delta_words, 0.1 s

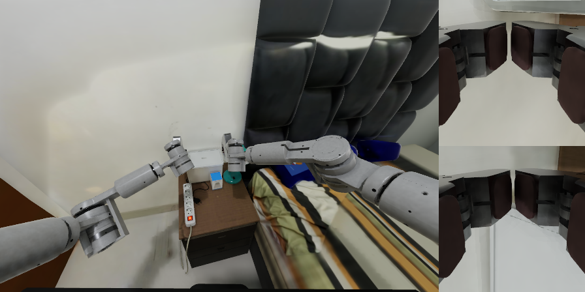R 38 674 824, -7 70 72, 15 72 -68, 18. L -259 674 775, -17 71 69, 4 70 -71, 18. Base. Camera 850, 0 60 80, 100 0 0

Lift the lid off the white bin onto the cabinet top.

R left 4 down 4 away 2 tipaway 0 close 1 L right 2 down 6 away 1 tipaway 0 B500500500
